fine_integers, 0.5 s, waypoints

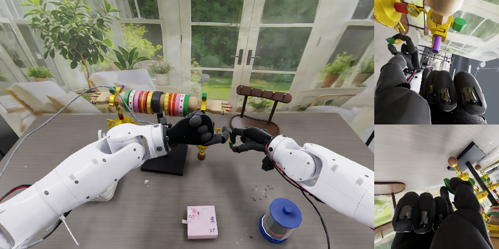R 562 -169 148, 4 79 -62, -100 5 0, 16, tips -13 -138 204, -3 -154 195, -10 -117 108, 4 -115 106, 15 -113 97. L 500 -84 284, 62 -51 -59, -11 -81 58, 49, tips -29 129 200, -12 177 193, -8 129 111, 4 125 96, 20 119 86. Camera 87 -21 690, 73 2 -68, 2 -100 -1
56180,-16947,14757,-16301,17148,7929,1605,-1306,-13776,20369,-321,-15429,19512,-955,-11737,10812,427,-11535,10647,1517,-11273,9654,50019,-8410,28408,23584,1310,8796,4859,-2901,12918,20022,-1247,17734,19282,-819,12869,11093,428,12516,9644,2033,11861,8630

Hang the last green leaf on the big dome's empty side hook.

57833,-16295,15227,-15186,17125,8096,704,-1359,-13724,20392,-355,-15502,19556,-970,-11745,10795,424,-11537,10643,1509,-11278,9642,50049,-8387,28377,23587,1320,8798,4990,-2831,12955,20012,-1203,17662,19257,-811,12865,11103,435,12511,9654,2025,11866,8617
